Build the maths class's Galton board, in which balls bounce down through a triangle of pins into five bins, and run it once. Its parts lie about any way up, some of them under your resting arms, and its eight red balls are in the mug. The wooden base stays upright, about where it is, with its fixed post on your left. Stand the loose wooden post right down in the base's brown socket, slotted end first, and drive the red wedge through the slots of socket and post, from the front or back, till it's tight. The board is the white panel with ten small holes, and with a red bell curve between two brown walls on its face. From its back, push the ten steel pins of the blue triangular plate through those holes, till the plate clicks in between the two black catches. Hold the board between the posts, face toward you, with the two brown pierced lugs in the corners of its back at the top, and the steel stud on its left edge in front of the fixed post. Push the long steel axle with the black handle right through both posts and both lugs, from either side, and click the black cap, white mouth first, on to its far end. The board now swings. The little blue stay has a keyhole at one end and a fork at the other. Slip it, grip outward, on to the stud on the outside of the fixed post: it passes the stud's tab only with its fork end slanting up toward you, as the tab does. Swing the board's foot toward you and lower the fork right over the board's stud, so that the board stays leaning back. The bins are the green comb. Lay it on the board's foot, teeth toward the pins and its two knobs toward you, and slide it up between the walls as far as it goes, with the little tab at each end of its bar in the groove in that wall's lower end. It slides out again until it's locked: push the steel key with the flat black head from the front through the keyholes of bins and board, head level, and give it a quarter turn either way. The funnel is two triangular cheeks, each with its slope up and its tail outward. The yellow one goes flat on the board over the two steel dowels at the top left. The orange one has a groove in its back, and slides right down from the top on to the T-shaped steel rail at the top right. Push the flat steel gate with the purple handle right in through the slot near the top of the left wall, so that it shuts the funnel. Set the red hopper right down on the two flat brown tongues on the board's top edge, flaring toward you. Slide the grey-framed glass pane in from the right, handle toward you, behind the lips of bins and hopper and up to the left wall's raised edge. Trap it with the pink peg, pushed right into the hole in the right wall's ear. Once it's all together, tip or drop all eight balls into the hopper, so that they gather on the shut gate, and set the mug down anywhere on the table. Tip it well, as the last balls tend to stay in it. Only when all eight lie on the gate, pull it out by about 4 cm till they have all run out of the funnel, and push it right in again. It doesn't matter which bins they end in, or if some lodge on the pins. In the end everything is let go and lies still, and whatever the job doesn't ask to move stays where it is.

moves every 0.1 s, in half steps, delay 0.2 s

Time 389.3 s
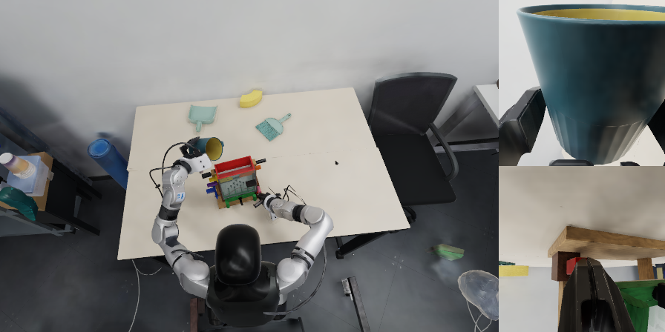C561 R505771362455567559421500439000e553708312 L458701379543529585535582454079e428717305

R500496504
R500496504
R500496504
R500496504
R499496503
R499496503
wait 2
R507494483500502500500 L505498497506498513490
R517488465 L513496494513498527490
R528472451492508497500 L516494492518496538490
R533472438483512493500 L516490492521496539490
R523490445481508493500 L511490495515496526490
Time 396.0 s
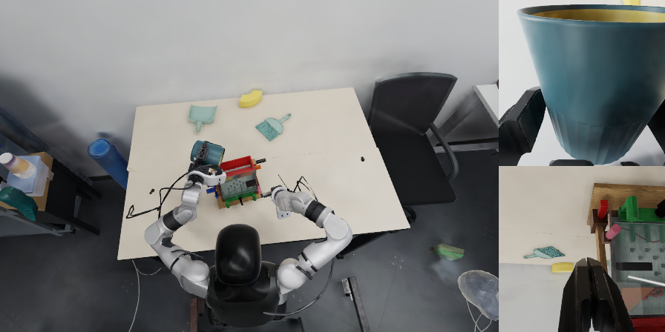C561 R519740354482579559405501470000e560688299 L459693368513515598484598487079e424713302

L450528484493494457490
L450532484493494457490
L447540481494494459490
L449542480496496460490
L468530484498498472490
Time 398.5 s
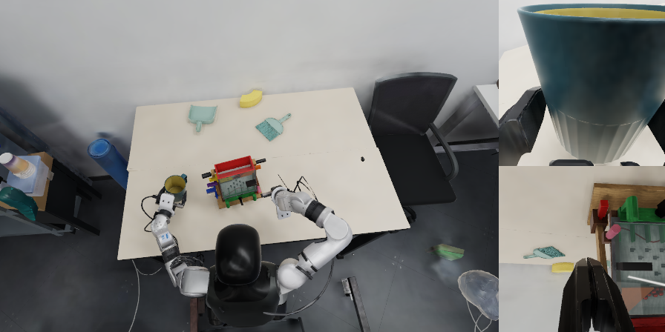C561 R519740354482579559405501470000e560688299 L421754362520518596596515478079e436753278

L512524503504508485490
L514528502503508483490
L513520500503508488490
L514514502506506495490
L514508502506506499490
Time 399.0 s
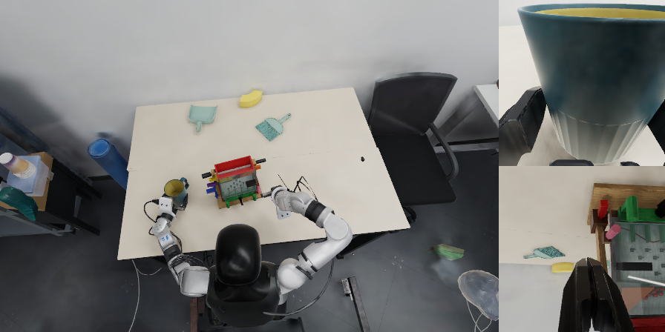C561 R519740354482579559405501470000e560688299 L421762362521516596598501478079e437753279

L514504502507506501490
L513504500506506504490
L513502500506506504490
L514502502504508505490
L514504502504508505490
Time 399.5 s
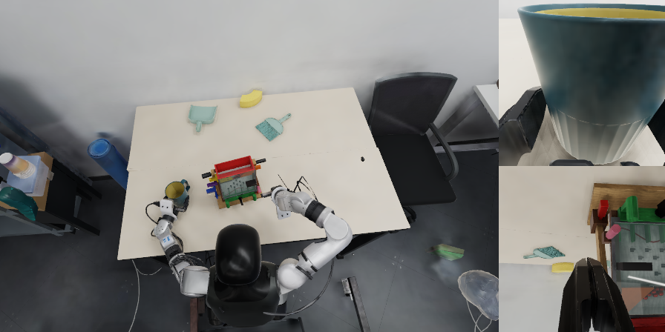C561 R519740354482579559405501470000e560688299 L421767362521515597598498479079e438753281

L513502500502506504490
L512502497502506504490
L512500497499506503490
L512500497499506503490
L512500497499506503490
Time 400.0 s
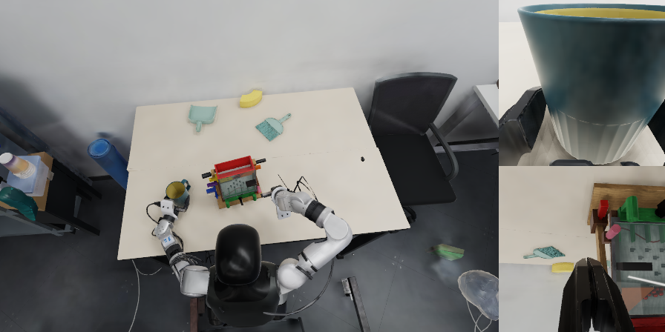C561 R519740354482579559405501470000e560688299 L421767363522513597597499478079e438753281

L512500497499506503490
L510500498
L508500498
L504500498
hold
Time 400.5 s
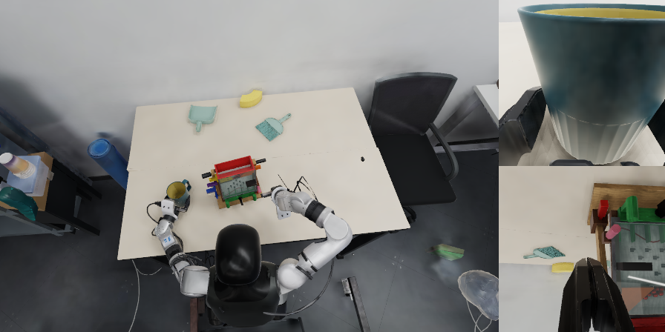C561 R519740354482579559405501470000e560688299 L422767363524514596597500476079e438753281

hold
hold
hold
L498500501500500500514
L498500501500500500507
L498500501500498500505
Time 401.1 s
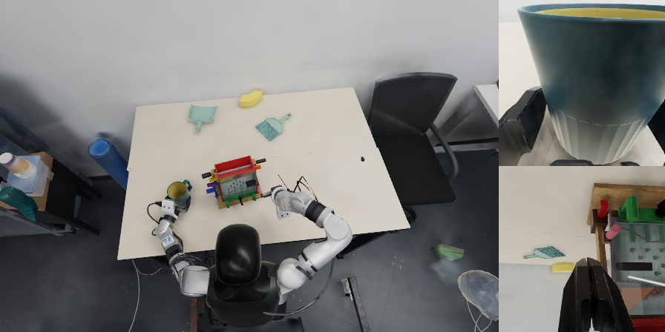C561 R519740354482579559405501470000e560688299 L422767362525514596597500475079e437753281

L496496502
L491492482
L488490461
L483482442
L484476434
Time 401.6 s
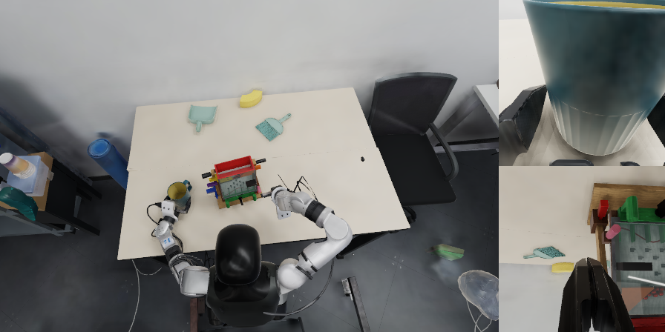C561 R519740354482579559405501470000e560688299 L421768359524515596597500476083e437753277

L492460437510506506496
L497446442514510515500
L508440461519514526490
L511438477523516534492
L517442485526518536489
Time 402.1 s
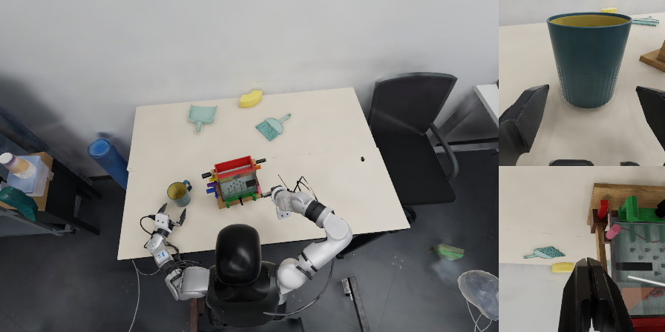C561 R519740354482579559405501470000e560688299 L420762345528513595595508471077e436754267

L517450485523518538492
L521454488523516540488
L524456491523516540492
L528460493523516540489
L531462496521518539492
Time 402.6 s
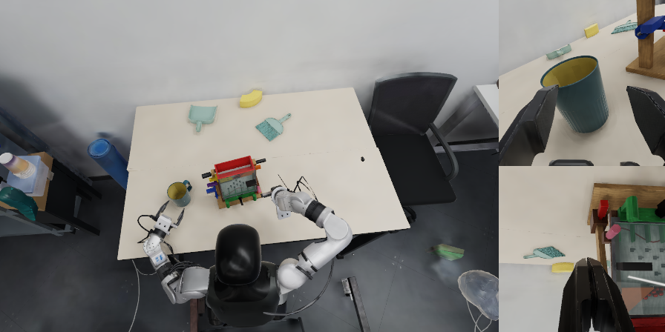C561 R519740354482579559405501470000e560688299 L425751343540505592584539462060e434753265

L537464503521518539488
L540466505521518539492
L543468506523518538489
L543470506523518540492
L544472508523518538491
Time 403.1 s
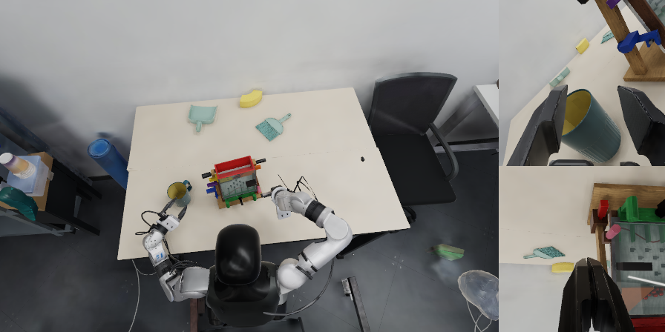C561 R519740354482579559405501470000e560688299 L434743344551504586563566459042e432752267

L545474510521518539494
L544476514521518539493
L546478518523518538495
L545484521521516534494
L538492520516512530500
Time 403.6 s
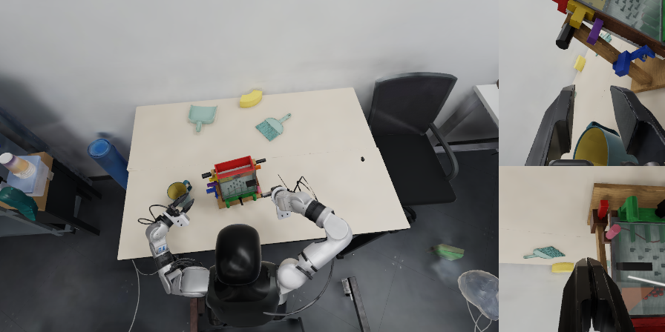C561 R519740354482579559405501470000e560688299 L444736347563506578535587465030e431750273

L530496517512510525500
L516498510508506516500
L511498510508504512500
L511496510507504510500
L512494512507504510500
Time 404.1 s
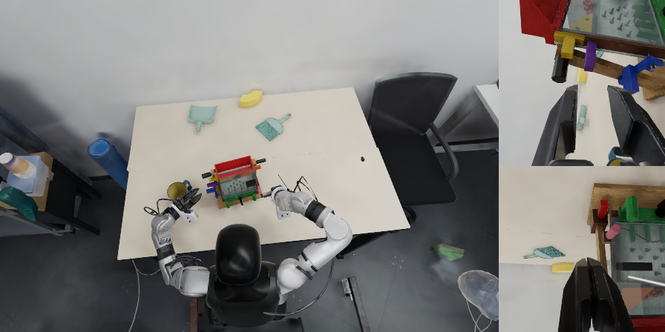C561 R519740354482579559405501470000e560688299 L451735350568511573516594471027e430749279

L511496510507504510500
L511496510507502510500
L510496511507502510500
L509494509506502508500
L505494506504502505500
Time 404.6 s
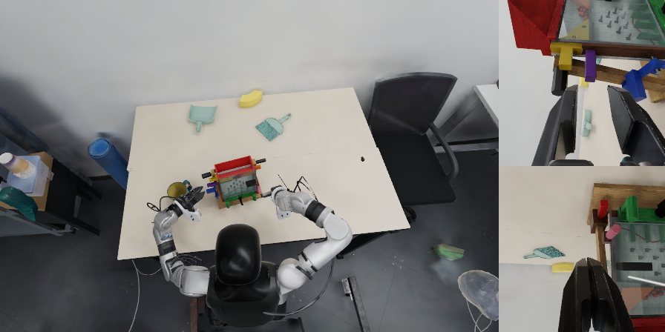C561 R519740354482579559405501470000e560688299 L454735352569513571508596474027e430748282

L500496504
L497496504
L497496504
L497496504
L495494504
L496496502
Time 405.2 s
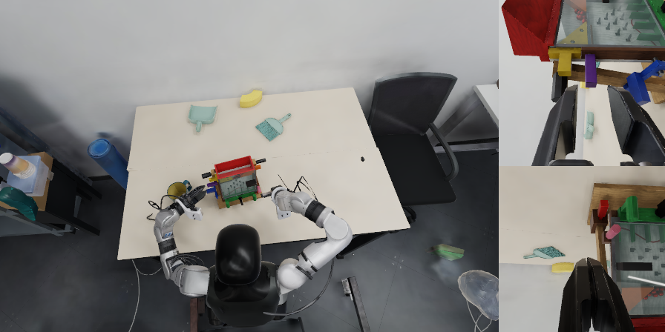C561 R519740354482579559405501470000e560688299 L456735352570514570505597476027e430748283

L496496502
L498498501
L498498501
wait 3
L508502507
L515506513502502499500
L518508514
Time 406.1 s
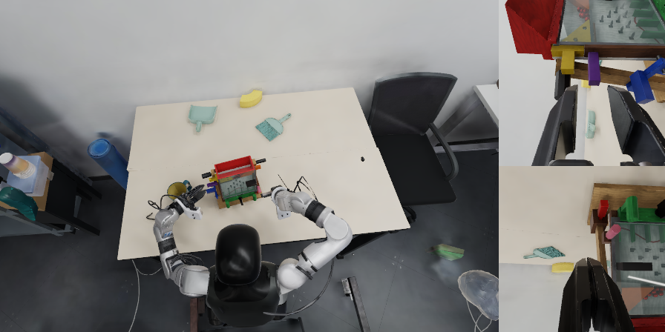C561 R519740354482579559405501470000e560688299 L455734353570513571506597477027e430747284

L517512512499502498495
L517508512499502498495
L517508512
L517506512
L516506510
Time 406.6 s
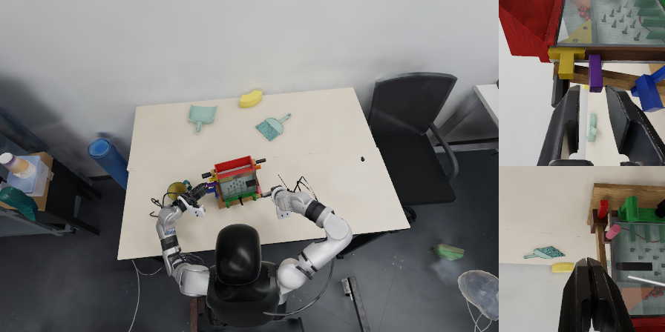C561 R519740354482579559405501470000e560688299 L458735356570512570506597478022e432748286

L515504508
L512506506497500499478
L508504503497500499478
L505502502499500498489
L504502500500500500489
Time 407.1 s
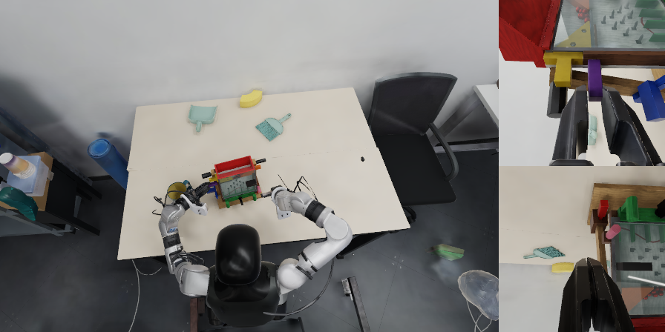C561 R519740354482579559405501470000e560688299 L460735357570512570506597477012e433748287

L504502500500500500489
L504502500
L504502500
L503502501
hold
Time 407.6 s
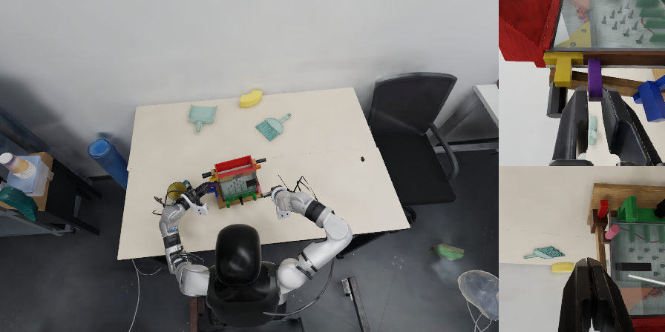C561 R519740354482579559405501470000e560688299 L460735357570512570506597478012e433748287

hold
L492502497
L481502493
L472500491
L463500491
L463500491
L467500491
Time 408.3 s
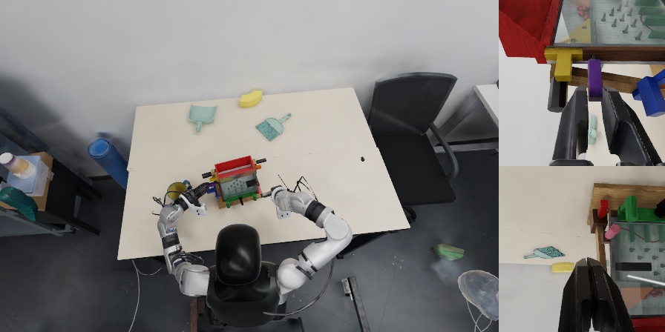C561 R519740354482579559405501470000e560688299 L457735357571512570506597478012e432747287

L472498493
L480498496
L480498496
L478498495
L473498495
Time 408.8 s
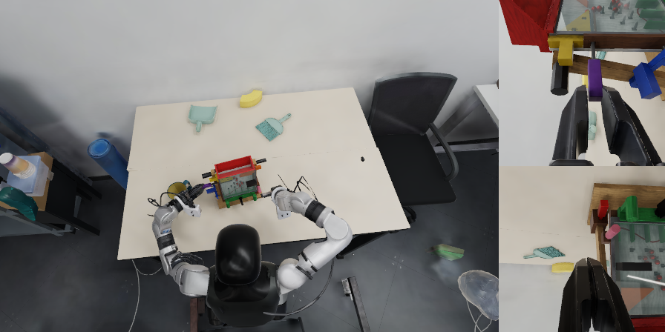C561 R519740354482579559405501470000e560688299 L454735356571512570506597477012e429745286

L475498494
L480498496
L488498497
L490498498
L490498498
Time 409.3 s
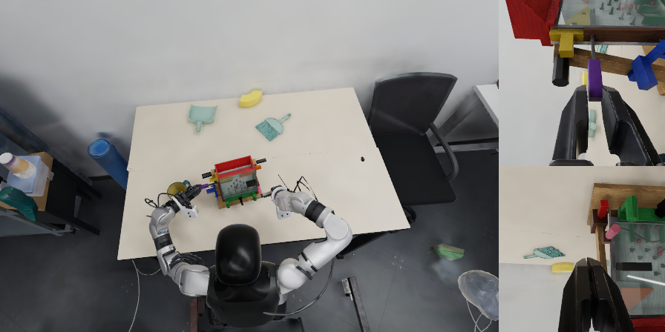C561 R519740354482579559405501470000e560688299 L451735355571512570506597477012e428745286

L490498498
L490498498
L493498499
L496498500
L496498500
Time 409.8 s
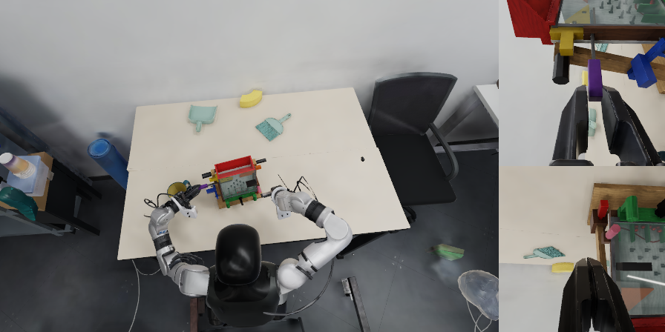C561 R519740354482579559405501470000e560688299 L450735355570512570506597477012e428744285

hold
hold
hold
hold
L513498505
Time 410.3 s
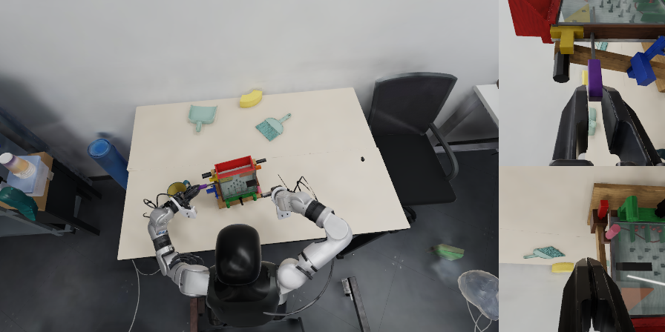C561 R519740354482579559405501470000e560688299 L450735354570512570506597477012e428745285

L528500509
L538500511499502498490
L537500509
L530500508
L528500507
L526500508
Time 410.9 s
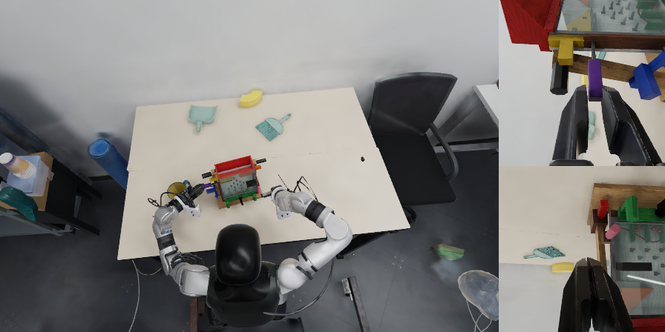C561 R519740354482579559405501470000e560688299 L455735356571512570508597476012e430746286

L525500506500504500490
L520500506
L520500506
L522500505
L518500505
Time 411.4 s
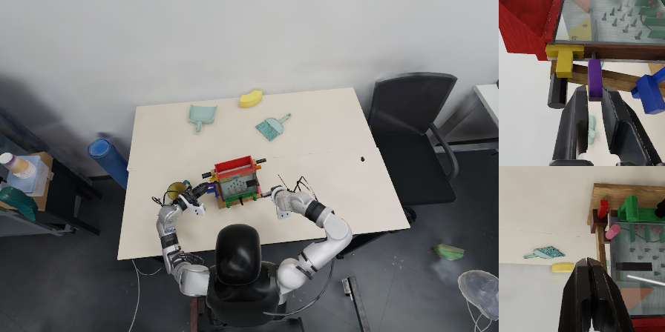C561 R519740354482579559405501470000e560688299 L458735357571511569508597476012e431747287

L514500502
L510500502
L510500502
L510500502
L509500500
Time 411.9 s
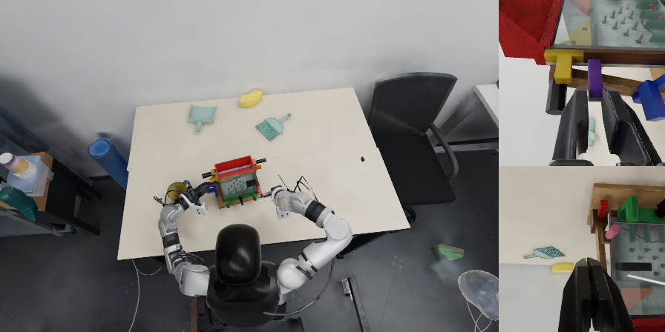C561 R519740354482579559405501470000e560688299 L459735357571511569508597476012e432747287

L507500501
L504500500
hold
hold
hold
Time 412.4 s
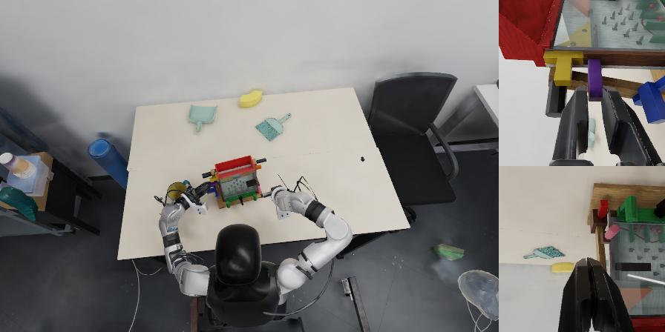C561 R519740354482579559405501470000e560688299 L460735358572511569507597476012e433747288

L500500500500500500514
L498500501500500500511
L498498501502500499508
L496498500
L485498492
L475496481
L463490469
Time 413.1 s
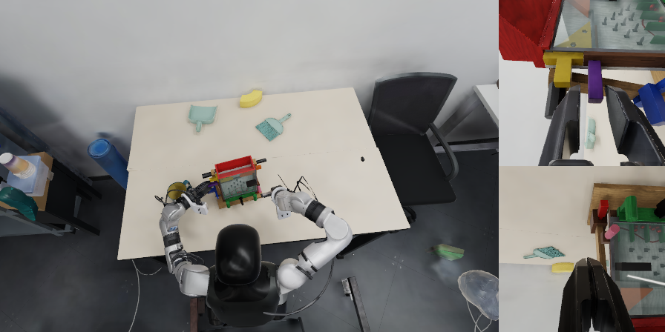C561 R519740354482579559405501470000e560688299 L461735358572511569507597477022e432747287

L460482466
L463478469
L469480473
L474484477
L478486482
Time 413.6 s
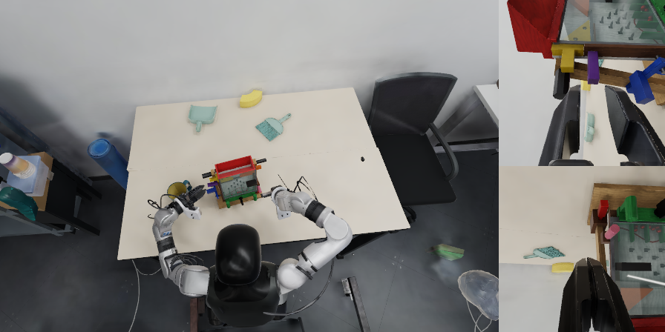C561 R519740354482579559405501470000e560688299 L454734352572512569507597476022e429746283

L479488483
L480490485
L480490485
L482490484
L483492488
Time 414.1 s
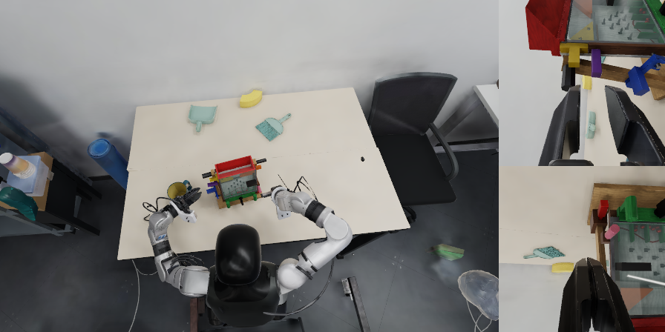C561 R519740354482579559405501470000e560688299 L451732349572511569508597476022e427745280

L488494493
L489496496
L489498496
L489498496
L489498496
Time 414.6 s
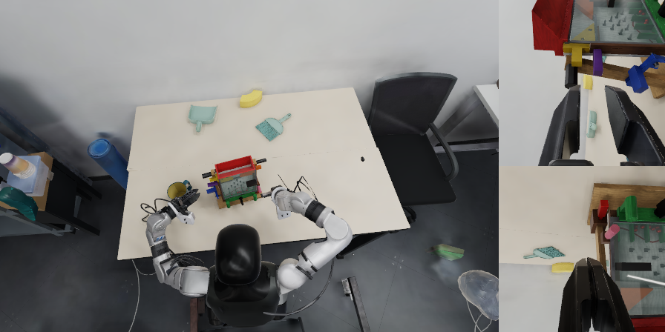C561 R519740354482579559405501470000e560688299 L450731348572511568508597477022e426745279

L493498499
L496500500
hold
hold
hold
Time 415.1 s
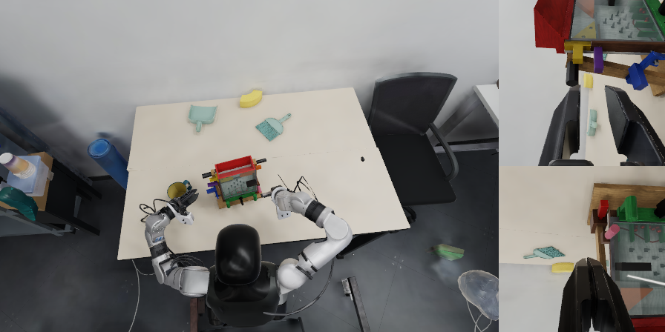C561 R519740354482579559405501470000e560688299 L449731347572510569508597477022e426745279

hold
R500500500500500500526
R500500500500500500526
R500500500500500500518
hold
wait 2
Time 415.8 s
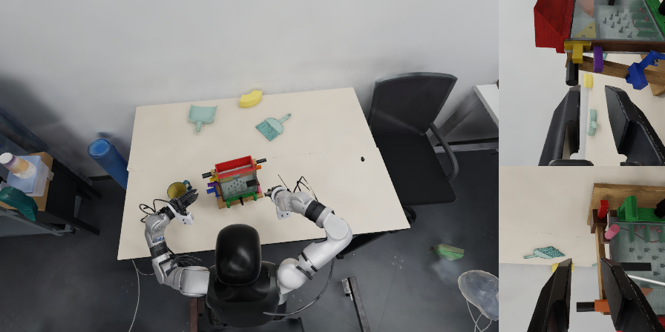C561 R519740354482579559405501470026e560688299 L449731347571511569508597477022e425745279

hold
hold
hold
hold
hold
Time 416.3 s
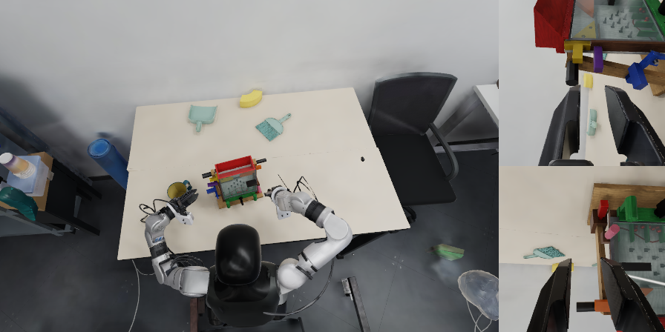C561 R519740354482579559405501470026e560688299 L449731347571511569508597477022e425745279

hold
hold
hold
hold
hold
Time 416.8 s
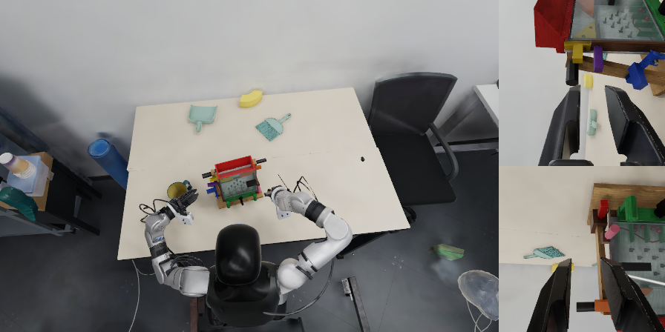C561 R519740354482579559405501470026e560688299 L449731347571511569508597477022e425745279

hold
hold
hold
hold
hold
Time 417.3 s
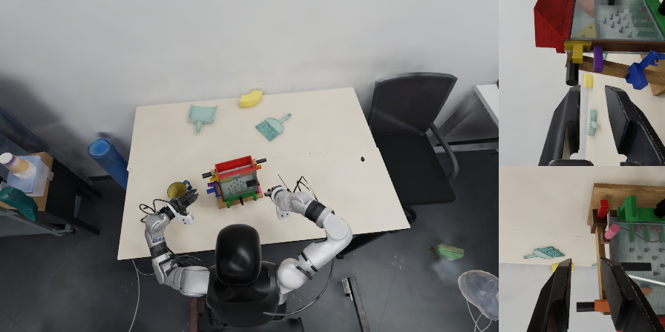C561 R519740354482579559405501470026e560688299 L449731347571511569508597477022e425745279

done
